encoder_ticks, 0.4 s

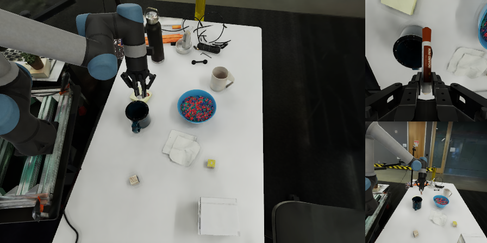R joints -169 -82 119 -120 -113 -66, 428 117 201, -4 -41 -91, 98 -19 4, 16. Camera 558 -362 878, 3 45 -89, 100 -7 0
122,1119,3405,678,757,1294,16

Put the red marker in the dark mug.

149,1089,3475,684,573,1222,0
